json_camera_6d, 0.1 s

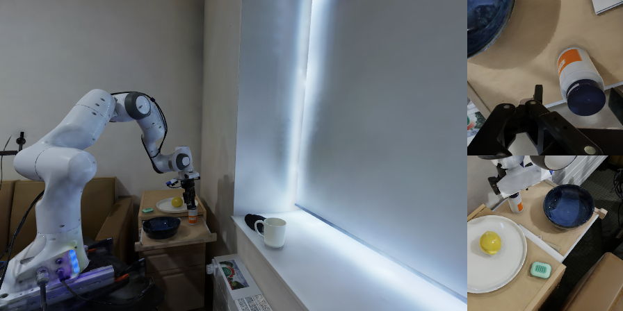R -240 292 1310, 13 99 8, 11 -10 99, 73. Camera 568, 2 -99 -13
{"arm": {"position": [-0.240, 0.292, 1.310], "rotation": [-0.985, 0.124, 0.122, 0.111, -0.097, 0.989], "gripper": 0.073}}

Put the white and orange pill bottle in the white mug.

{"arm": {"position": [-0.234, 0.295, 1.321], "rotation": [-0.984, 0.134, 0.121, 0.104, -0.126, 0.987], "gripper": 0.072}}
